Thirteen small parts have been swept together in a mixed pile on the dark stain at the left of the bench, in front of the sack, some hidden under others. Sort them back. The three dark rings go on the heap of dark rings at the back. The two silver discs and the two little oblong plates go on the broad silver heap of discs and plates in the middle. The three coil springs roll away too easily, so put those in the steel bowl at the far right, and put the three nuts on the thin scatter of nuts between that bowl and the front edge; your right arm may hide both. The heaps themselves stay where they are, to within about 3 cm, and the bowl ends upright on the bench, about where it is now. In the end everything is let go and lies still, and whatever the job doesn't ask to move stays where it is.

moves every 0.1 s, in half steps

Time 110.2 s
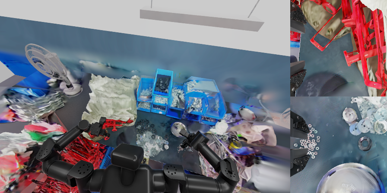C549 R608789342484598512562500579019e620684262 L412778359503598517598500481058e362700292

R499498504
R499498504
R499498504
R499498504
R499498504
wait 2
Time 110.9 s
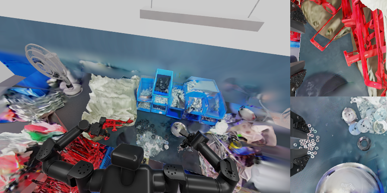C549 R608788343484598513562500579019e620684262 L412778359503598517598500481058e362700292

hold
hold
hold
hold
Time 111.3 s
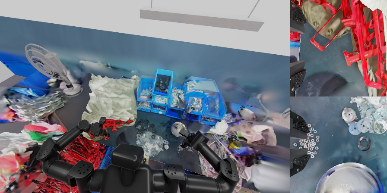C549 R608788343484598513562500579019e620684262 L412778359503598517598500481058e362700292

hold
hold
hold
hold
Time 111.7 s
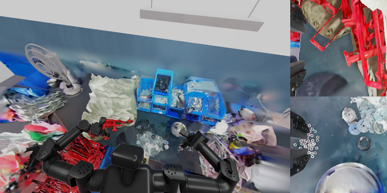C549 R608788343484598513562500579019e620684262 L412778359503598517598500481058e362700292

hold
hold
hold
hold
